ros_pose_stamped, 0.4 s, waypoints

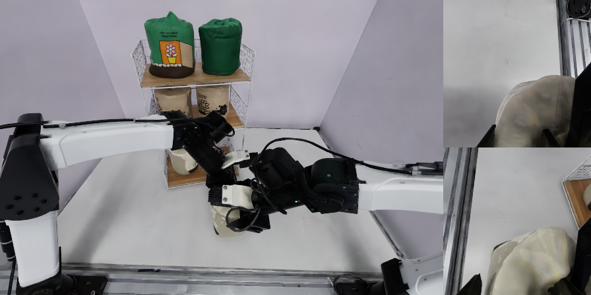R 146 -21 172, 16 64 -75, 98 1 22, 65. L 220 -33 168, -17 -60 -78, -98 -1 21, 38. Camera -87 6 590, 76 0 -66, 2 -100 2
right_pose: {position: {x: 0.1463, y: -0.0211, z: 0.1725}, orientation: {x: -0.630, y: -0.690, z: -0.314, w: 0.168}}
right_gripper: {position: 0.0646}
left_pose: {position: {x: 0.2199, y: -0.0329, z: 0.1677}, orientation: {x: 0.695, y: -0.639, z: 0.150, w: 0.292}}
left_gripper: {position: 0.0378}

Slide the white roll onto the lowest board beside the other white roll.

right_pose: {position: {x: 0.1438, y: -0.0264, z: 0.1609}, orientation: {x: -0.638, y: -0.689, z: -0.302, w: 0.167}}
right_gripper: {position: 0.0529}
left_pose: {position: {x: 0.2205, y: -0.0328, z: 0.1674}, orientation: {x: 0.696, y: -0.639, z: 0.149, w: 0.292}}
left_gripper: {position: 0.0346}
